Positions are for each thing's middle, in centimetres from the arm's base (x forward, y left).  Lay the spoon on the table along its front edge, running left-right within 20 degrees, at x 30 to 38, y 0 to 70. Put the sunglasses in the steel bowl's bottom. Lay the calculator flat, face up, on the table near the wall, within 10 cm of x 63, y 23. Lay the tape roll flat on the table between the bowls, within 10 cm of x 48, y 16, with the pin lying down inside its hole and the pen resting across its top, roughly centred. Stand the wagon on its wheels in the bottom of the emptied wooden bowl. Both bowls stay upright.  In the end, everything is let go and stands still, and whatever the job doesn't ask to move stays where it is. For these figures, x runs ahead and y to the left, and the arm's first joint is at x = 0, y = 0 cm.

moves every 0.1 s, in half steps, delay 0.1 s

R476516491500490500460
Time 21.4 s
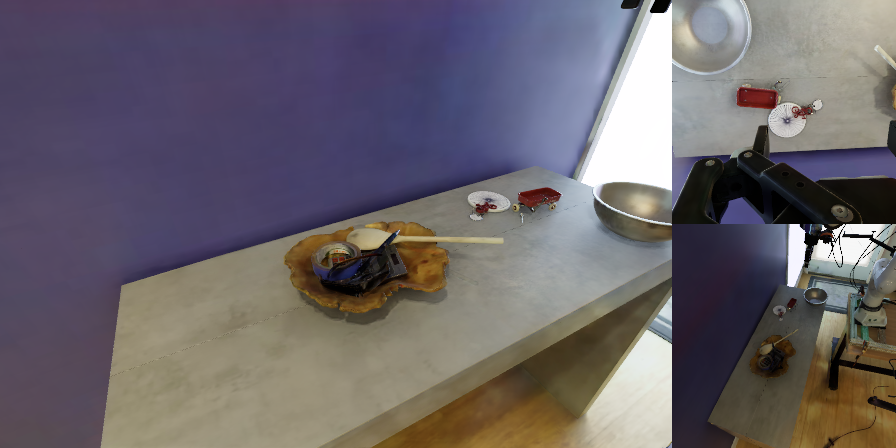C533 R620509399490600498411490455088e685431296

R453532481500480500460
R447536478499478501460
R433544476499474501464
R428548474499470501474
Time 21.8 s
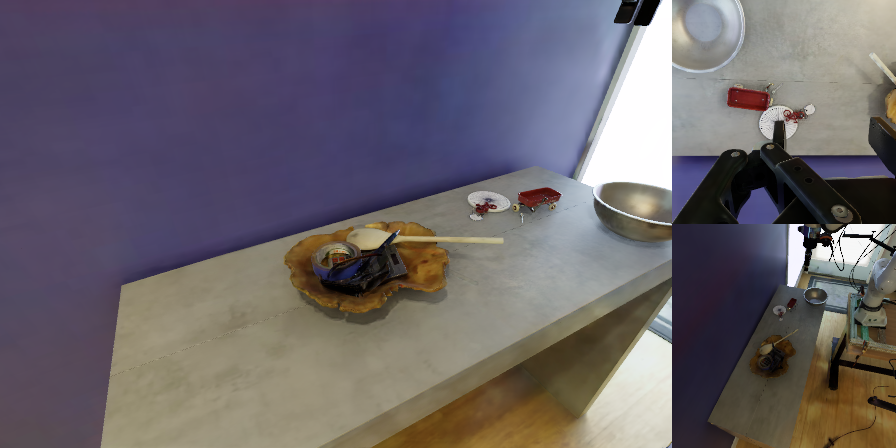C533 R615513397492600497415491449061e684431298

R421552473497468503484
R436540478499474504494
R436542478497474506500
R431542477497472506500
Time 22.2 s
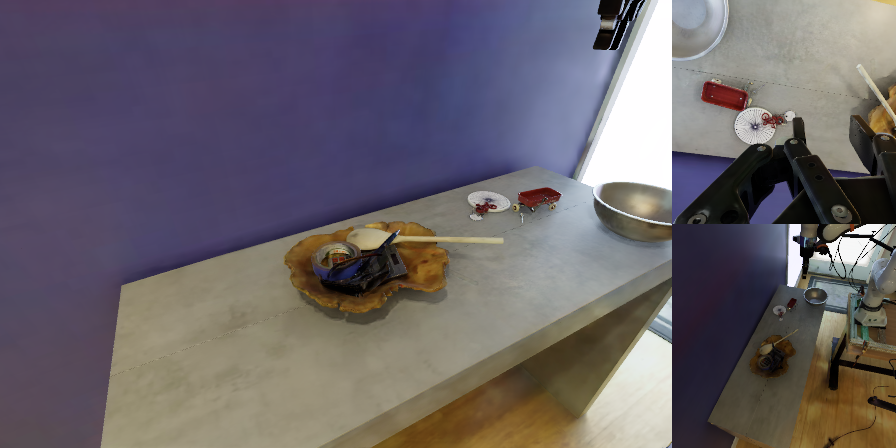C533 R605519393493600495422492438040e681431302

R423546472497468506500
R437538477496474504500
R434540477496474504500
R430540479496472504500
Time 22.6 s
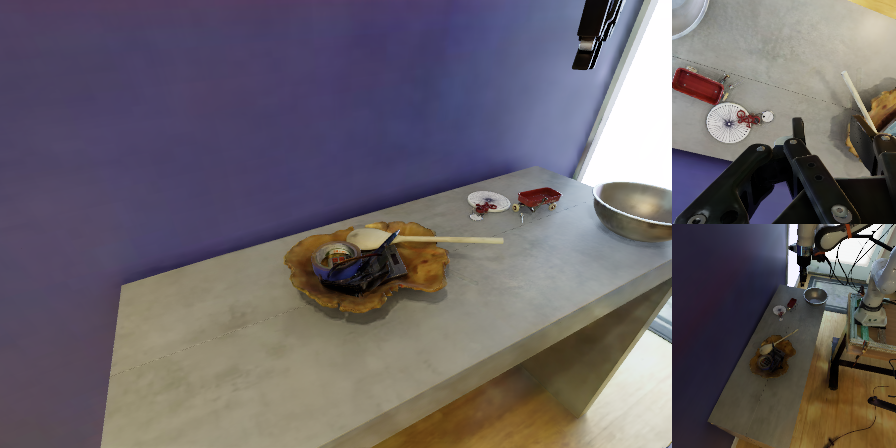C533 R596526389494600493431491428040e677431306

R418544476497468506500
R430532481497476506500
R426534480496474504500
R423536480496472504500
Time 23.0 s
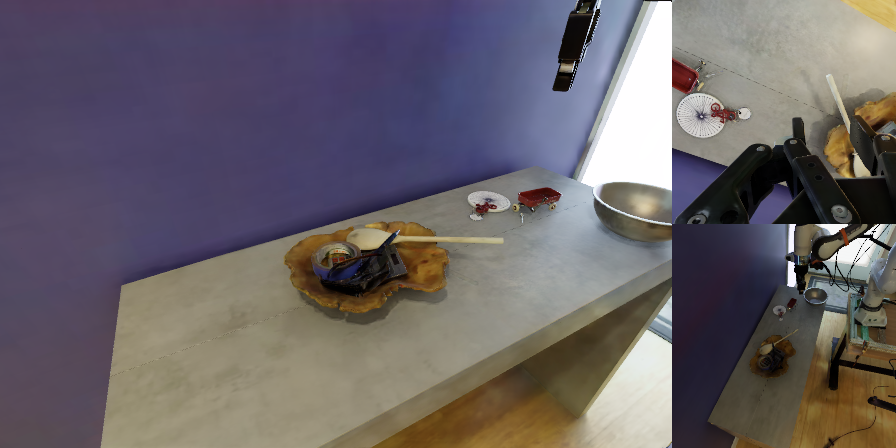C533 R588532385495600491441490420040e673431310

R414540478496468504500
R427532484496476504500
R426536483496474504500
R423538483496472504500
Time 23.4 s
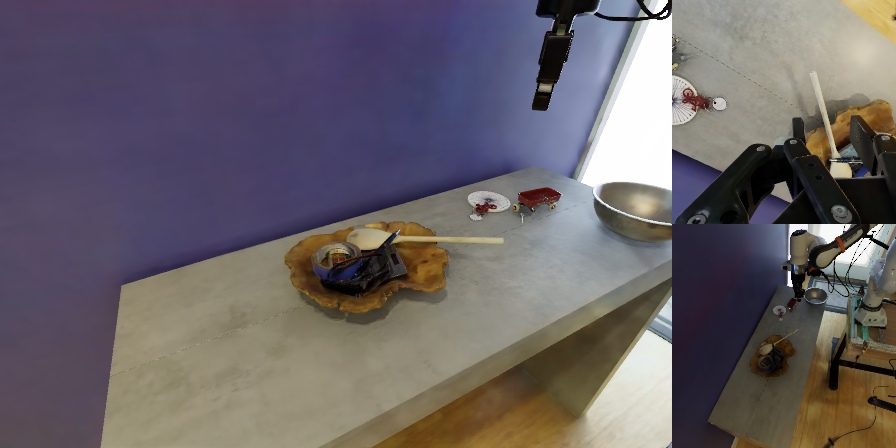C533 R579538381497599490452489413040e668432315

R414542478496468504500
R429534483496474504500
R426536483496474504500
R422538485497472503500
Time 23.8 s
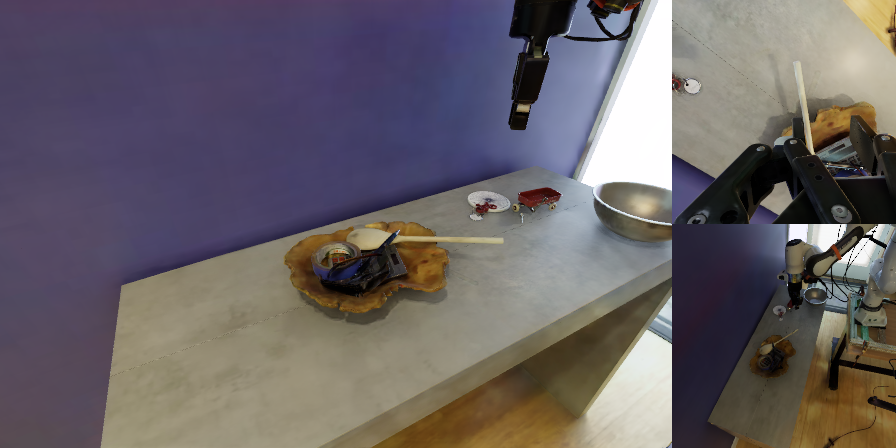C533 R569544377497599488463488408040e661434320

R414544481497468503500
R430534487497474503500
R427538487499472501500
R426542491500470503500
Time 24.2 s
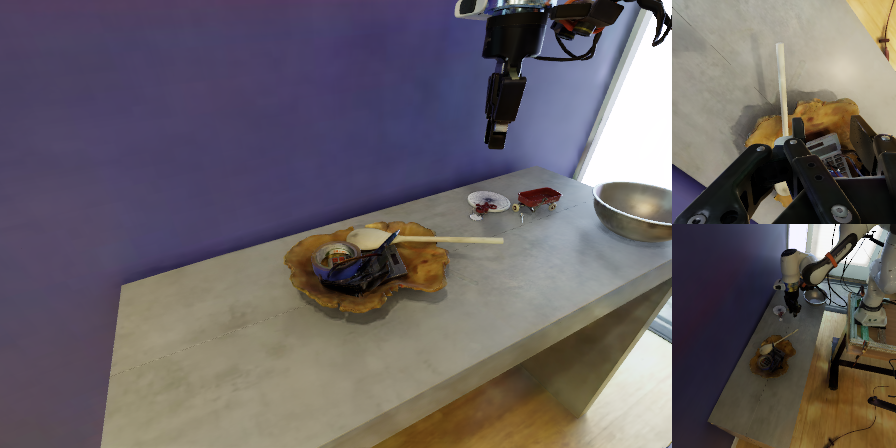C533 R560550373498599485475485404040e654437324

R417546486500466503500
R432538491501472501500
R427540490500472500500
R425542490500470500500
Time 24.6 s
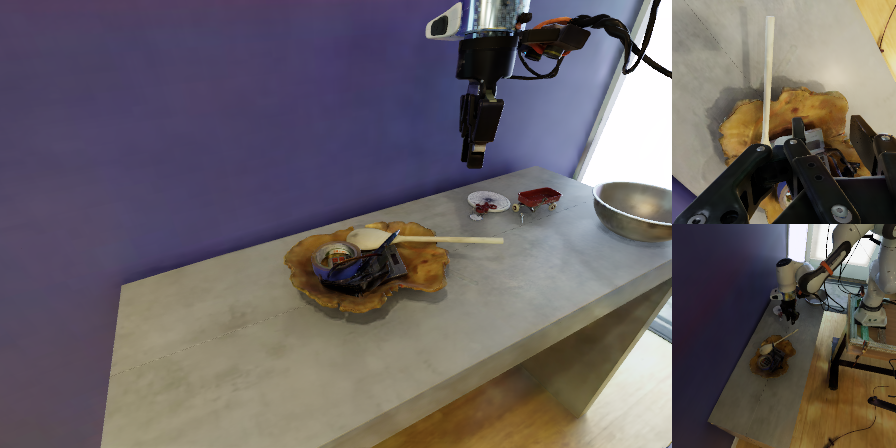C533 R551556369500599484488484402040e647441329

R416546485499466501500
R430536490500474500500
R429540489500472500500
R426540489500470500500
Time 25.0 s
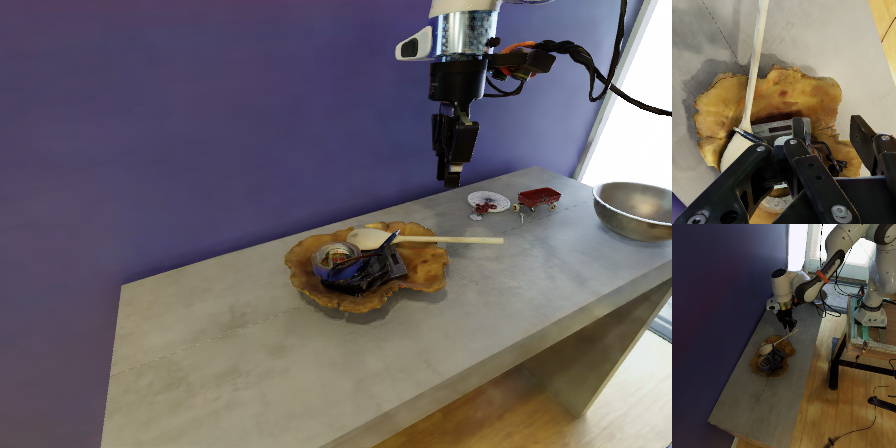C533 R541562366502599484501484401040e640446333

R419544482499466501500
R433536487499472499500
R432540486499472499500
R432542486499470499500
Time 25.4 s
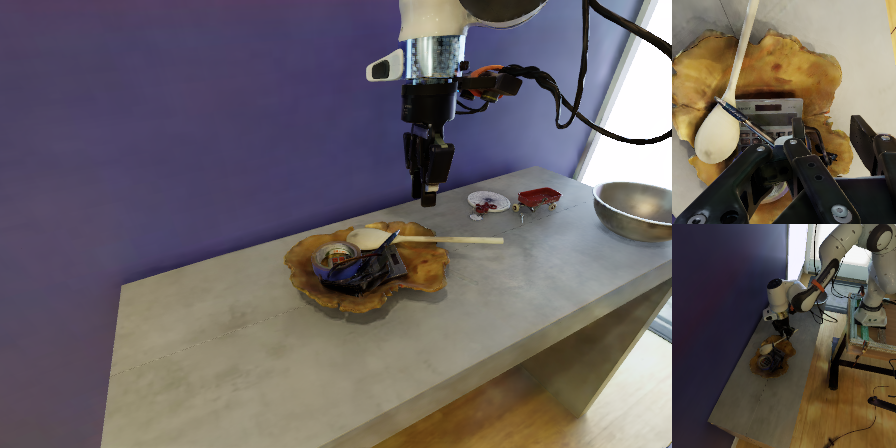C533 R531568362502599484514484402040e632452336

R424544482497466497500
R439534487498472496500
R440542485498474496500
R444546487498474496500
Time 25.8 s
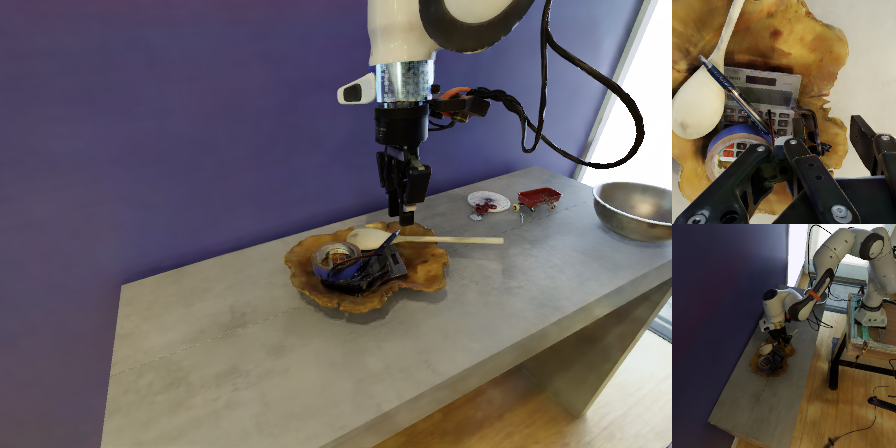C533 R522574359504599483526483405040e625460338

R447546486497474497500
R451544488497478497500
R462532494500482497500
R474528498500486497500
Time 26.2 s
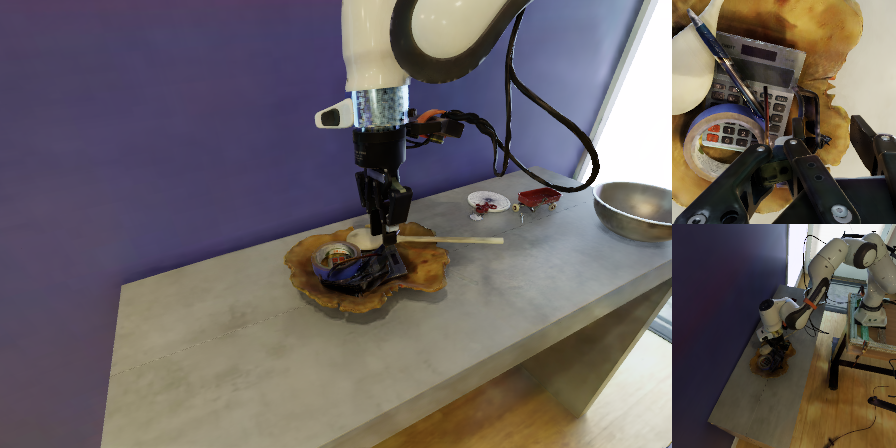C533 R516581356506598483535482408040e619468339

R483524501500490497500
R492522500500492497500
R496520502500492497500
R496518502500492497500
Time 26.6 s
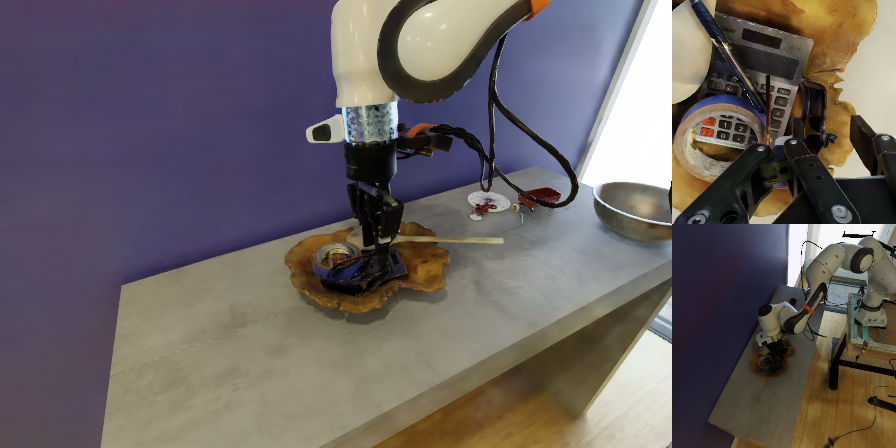C533 R513585355506598483538482409040e616472339

R494518500501492499500
R494518500501494499500
R494516500501494499500
R493510502501494499500
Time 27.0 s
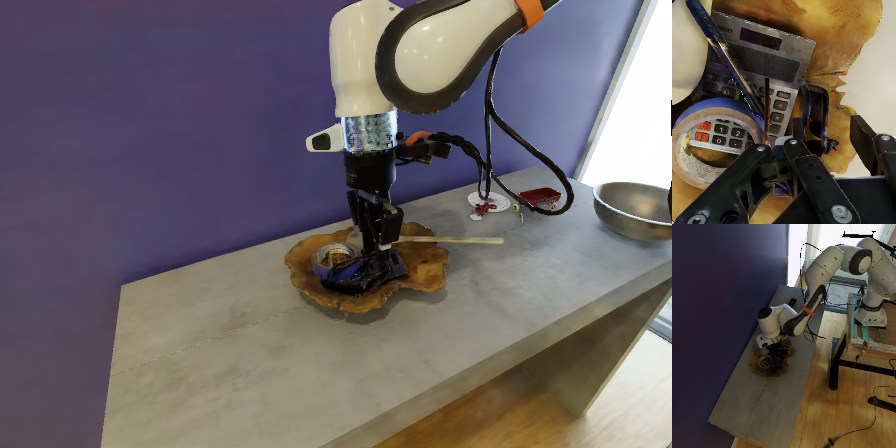C533 R513588354507598482539481410040e615474340

R493504505
R492502506
R495500506
R495500506
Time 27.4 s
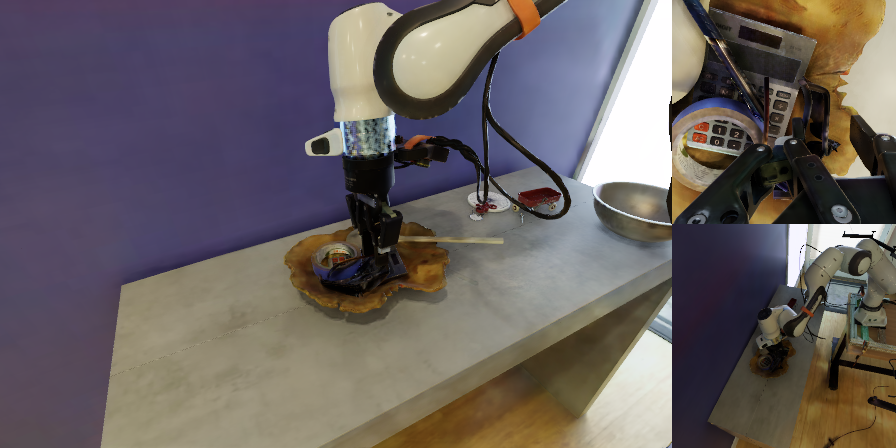C533 R513589354508598482539481410040e614475340

R497500503
hold
hold
hold
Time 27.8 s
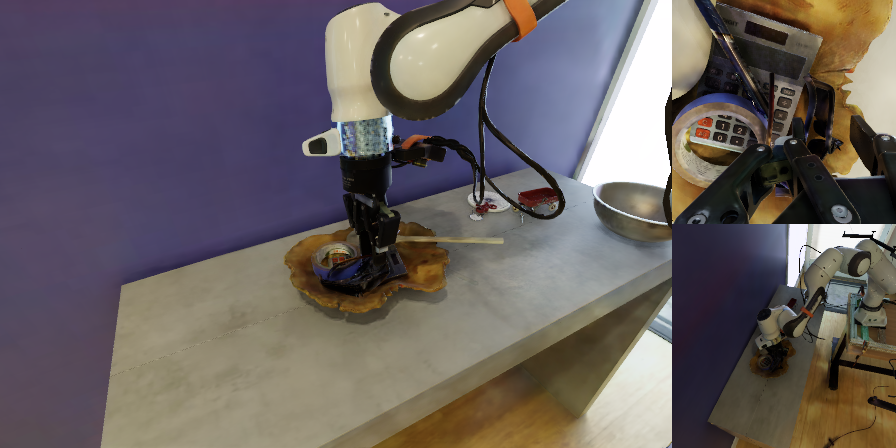C533 R512589354508598483541481411040e614476340

hold
hold
hold
R503520497
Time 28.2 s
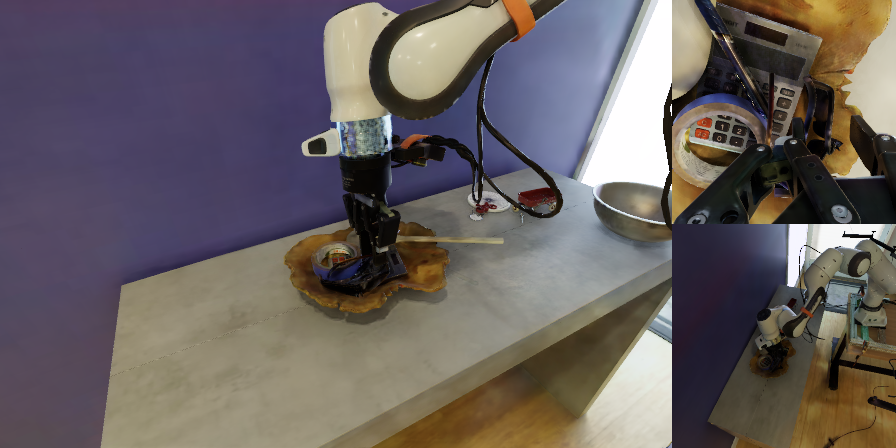C533 R512589354508598483541481411040e614476340

R503540494500500503500
R504548493
R501548493
R500542494
R498534496
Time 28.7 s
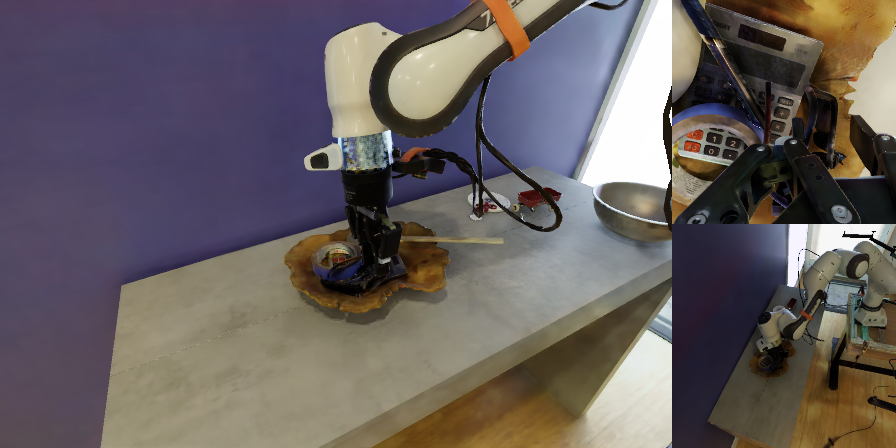C533 R513595353510598482541480411040e613478340

R498530496503500506500
R500530497503500506500
R500522497503500506500
R500516500
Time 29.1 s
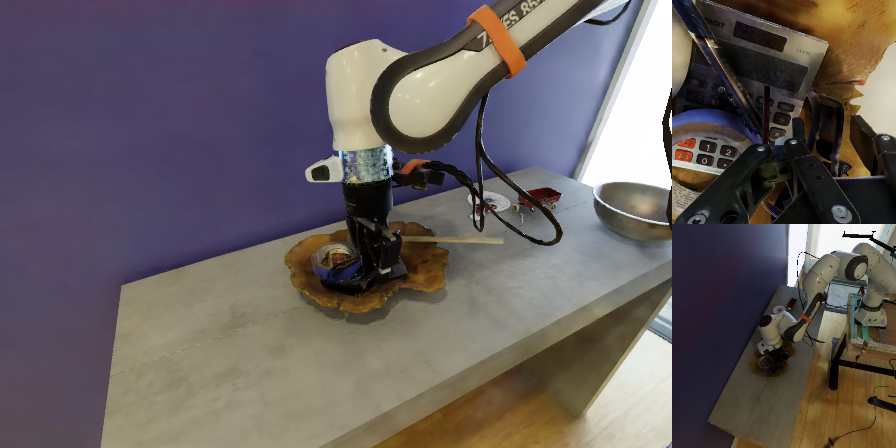C533 R514599352510598482542480411040e612480340

R499510501503500506500
R499506501503500506500
R499504501503502506460
R501504501502502504460
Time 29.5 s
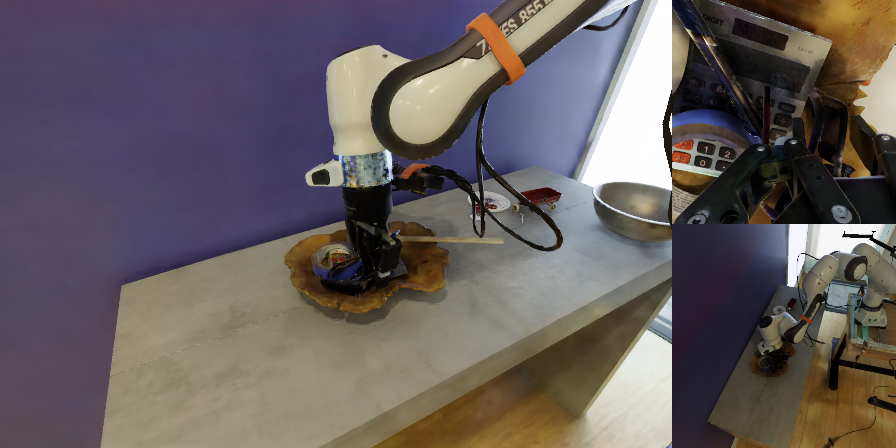C533 R513600352509598482542480411039e612481341

R504502501501500501462
R506496500501500501472
R504494498500500500475
R504494498500500500475
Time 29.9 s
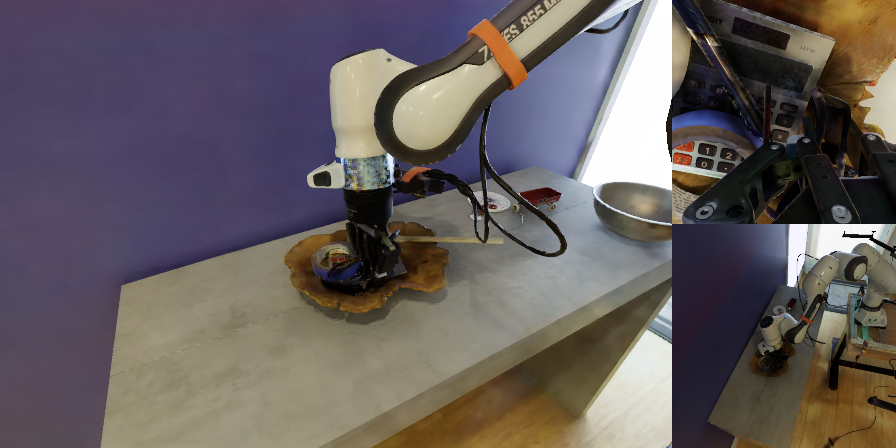C533 R513601353507598483542481411025e612481341

R504466498500500500475
R503440497
R501420499
R504412496
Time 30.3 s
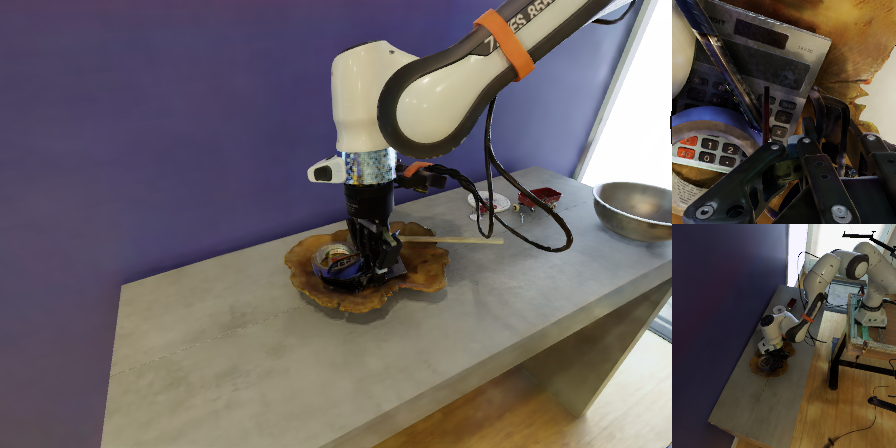C533 R513598353506599484543483411025e613478340

R510434493
R512460490494502495490
R512482487494502495490
R509496487493504493490
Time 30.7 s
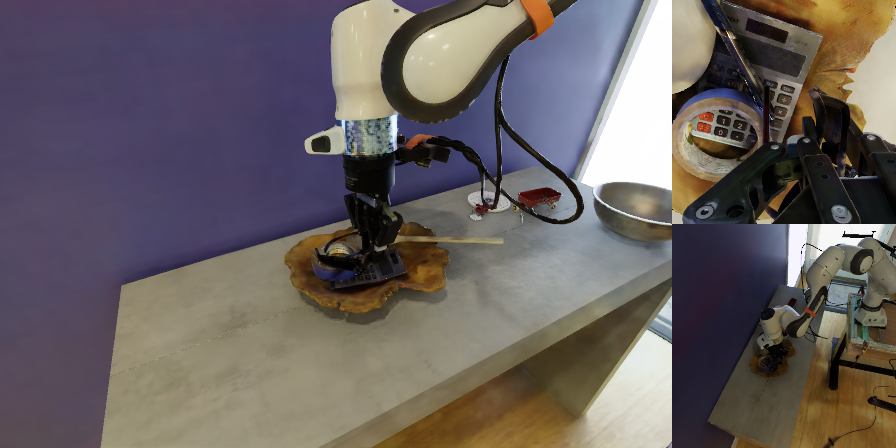C533 R512588354505599486544486411025e615473339

R509498487493504493490
R505496488493504496490
R501496490494504497490
R498494493496504499490
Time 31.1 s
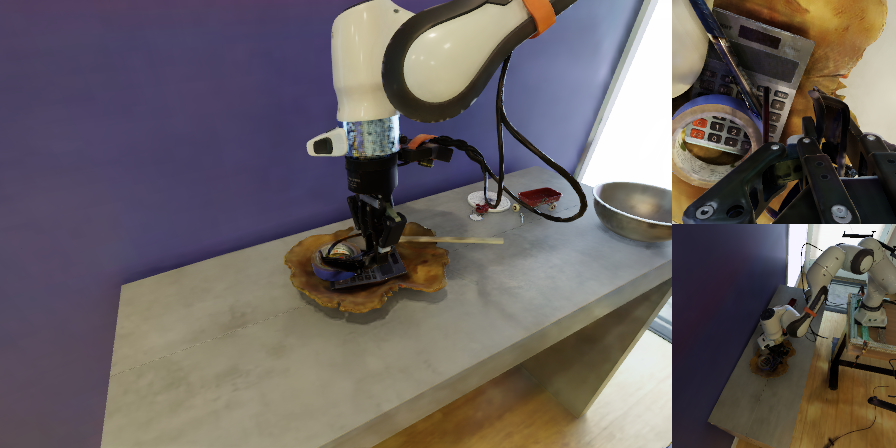C533 R514589353507599485543484411025e615473339

R496494496
R496494499
R493496502
R496500502
